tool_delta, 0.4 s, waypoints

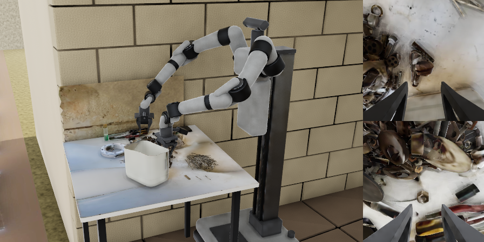R -200 775 1969, -3 100 -2, -99 -3 -10, 37. L -69 759 1647, 0 100 2, 57 2 -82, 42. Camera 832, 0 34 94, 100 0 0

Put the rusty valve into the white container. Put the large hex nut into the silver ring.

R491496500503498497501 L500499508498498515501
